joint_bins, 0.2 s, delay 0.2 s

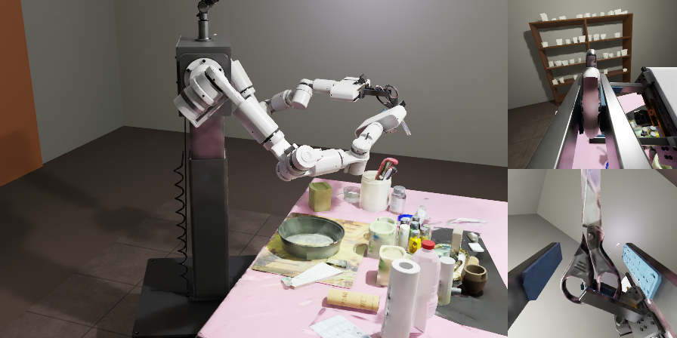R joints -47 75 51 -62 142 32 44, 660 -78 407, 55 82 17, -66 55 -52, 66. L joints -121 -107 145 -83 35 35 -39, 637 -57 458, 81 -59 2, -58 -80 -12, 9. Torso joints 154. Base. Camera 37 -2029 905, 6 94 -34, 100 -7 0

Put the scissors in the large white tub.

127 125 129 124 123 133 128 211 128 128 128 128 128 128 128 0 128 128 128 128
